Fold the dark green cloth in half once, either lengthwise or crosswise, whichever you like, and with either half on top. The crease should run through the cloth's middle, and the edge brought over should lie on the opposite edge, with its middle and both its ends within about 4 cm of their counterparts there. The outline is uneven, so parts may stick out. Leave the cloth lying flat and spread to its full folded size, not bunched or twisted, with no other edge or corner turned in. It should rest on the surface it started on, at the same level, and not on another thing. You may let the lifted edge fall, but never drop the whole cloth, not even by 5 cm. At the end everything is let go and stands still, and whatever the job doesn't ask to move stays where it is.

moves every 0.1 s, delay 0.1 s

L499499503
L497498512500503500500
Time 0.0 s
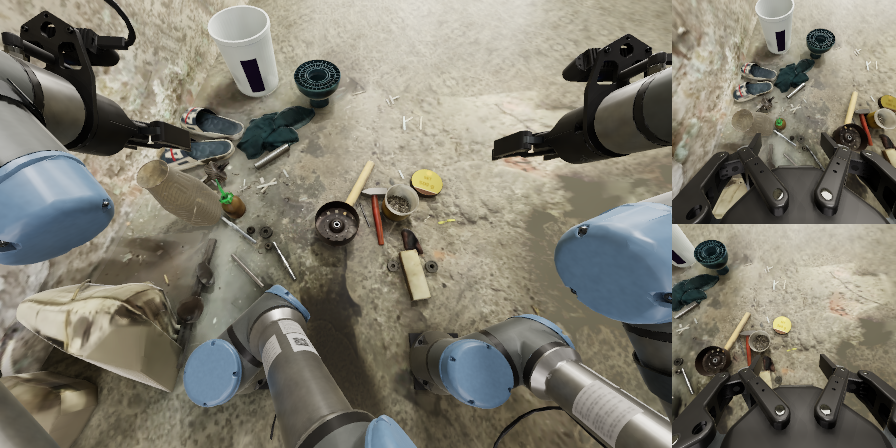C567 R586593328502589545600498498088 L423586329498586550600503499088

L494495525501506500500
L492494540502509499500
L491494554502511499500
L491498568502513499500
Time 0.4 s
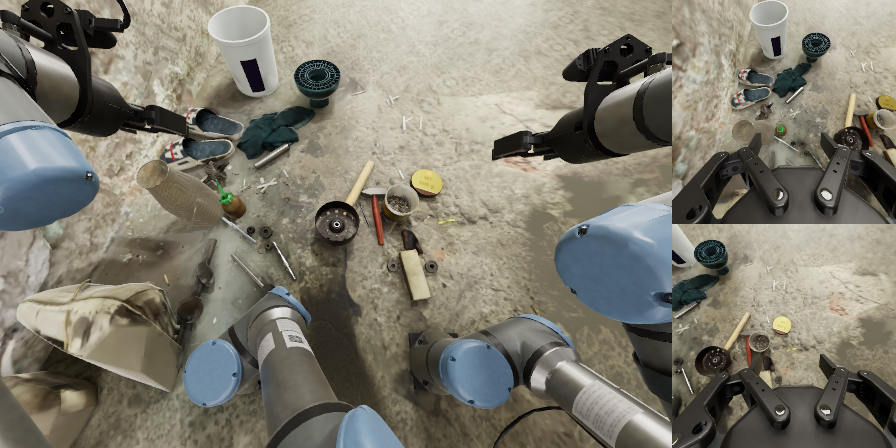C567 R586593328502589545600498498088 L421585336501586551600503493088

L493503580502515499500
L497512590503517498500
L503521599503519498500
L511533606503520498500
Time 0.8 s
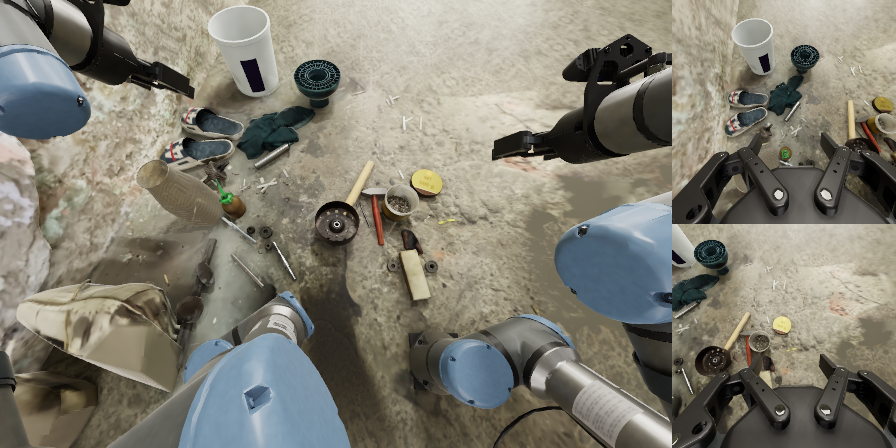C567 R586593328502589545600498498088 L419587368514584552596501472088

L520545609503520498500
L529557608503520497500
L539567604503520497500
L548577597503519497500
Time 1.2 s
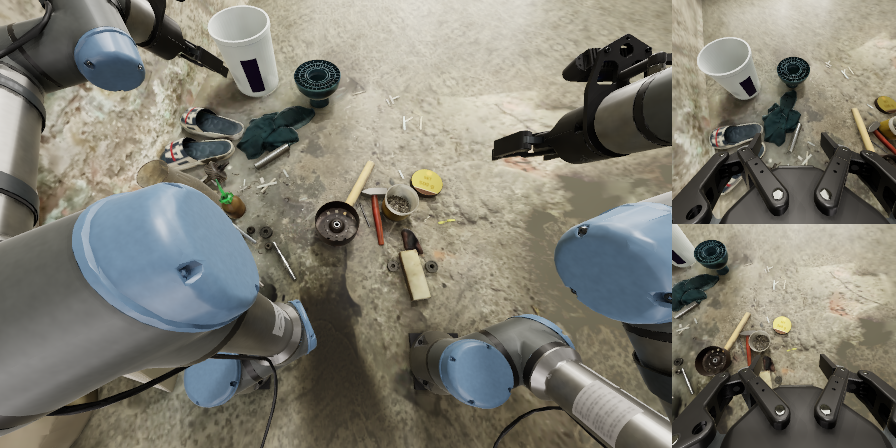C567 R586593328502589545600498498088 L424601402527582550588500452088

L555583588504518497500
L559587577503517497500
L561586564503516498500
L560583551502515498500
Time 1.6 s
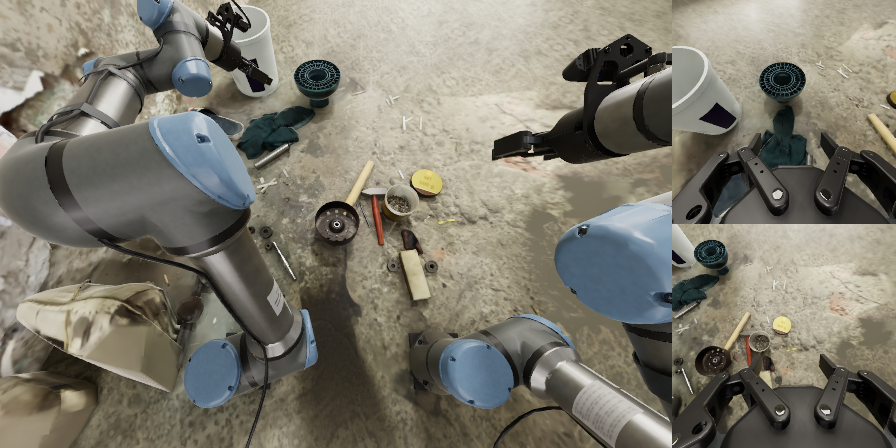C567 R586593328502589545600498498088 L445634438543578545573499431088

L555575539503513498500
L547563529502510498500
L537549519501508499500
L523530511501505499500
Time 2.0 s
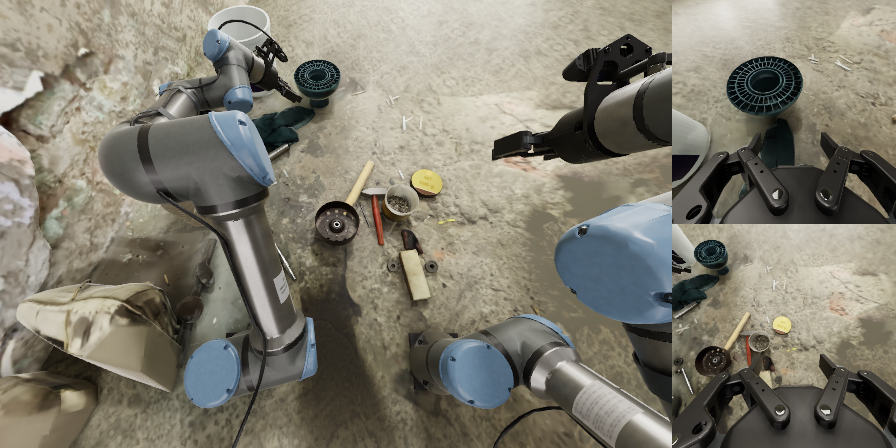C567 R586593328502589545600498498088 L464660452551576540561500421088

L510513504
L503503501
L501502500
hold
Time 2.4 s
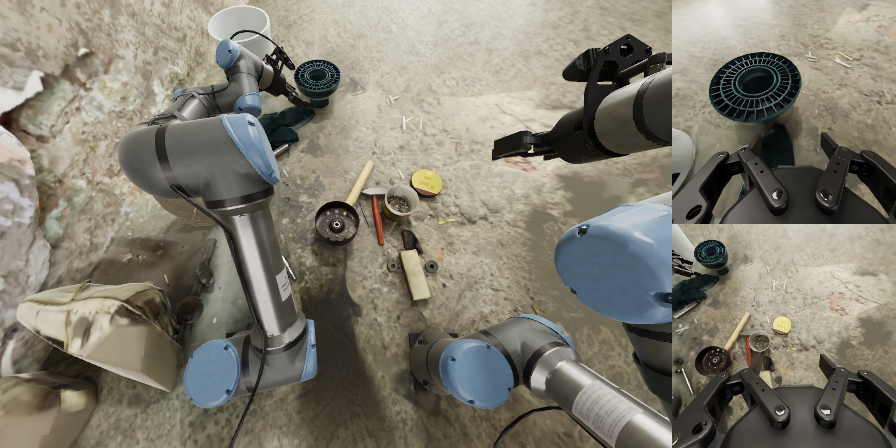C567 R586593328502589545600498498088 L468665453553575539559500419088

hold
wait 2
L502505503499500500470
L503510505499500500470
L504514507500500500471
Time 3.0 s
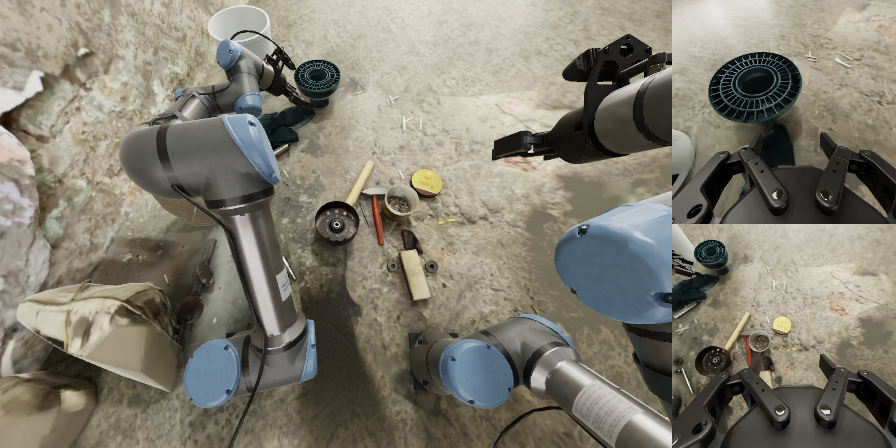C567 R586593328502589545600498498088 L468666454553575538559500419078

L504515507500500500487
L505514508
L505514508
L504513507
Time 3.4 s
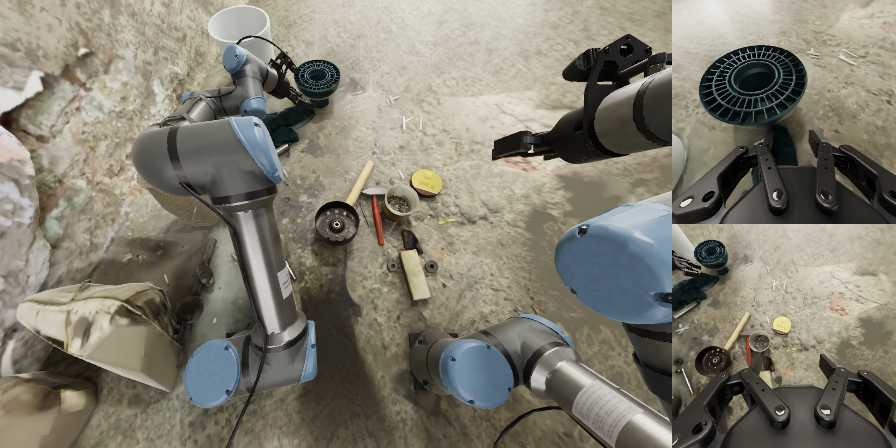C567 R586593328502589545600498498088 L470671457553576538558499419057

L503513507
L504513507
L504514508
L505514508
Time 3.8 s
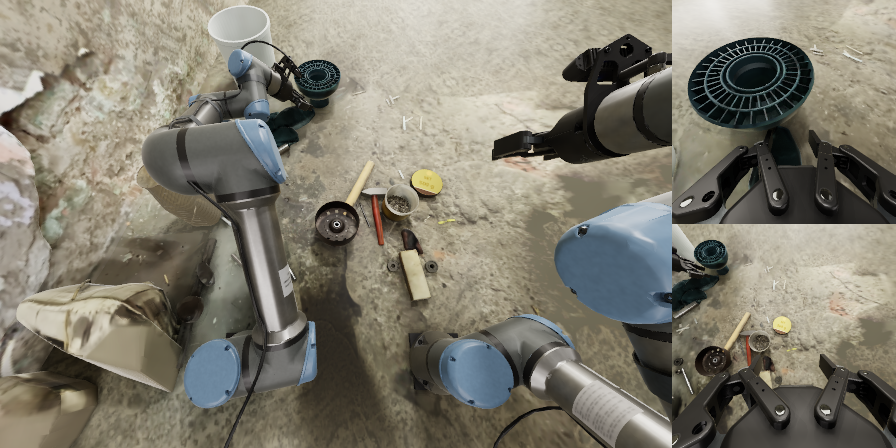C567 R586593328502589545600498498088 L472676459553576538559499419057

L504514508
L504514507
L504513507
L503509505
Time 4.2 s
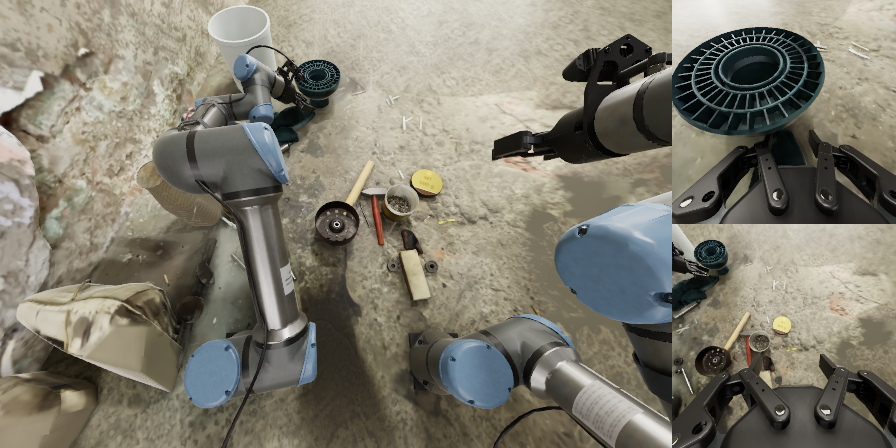C567 R586593328502589545600498498088 L473680462553576538559499419057

L503507504
L502507504
L503509504
L503508504
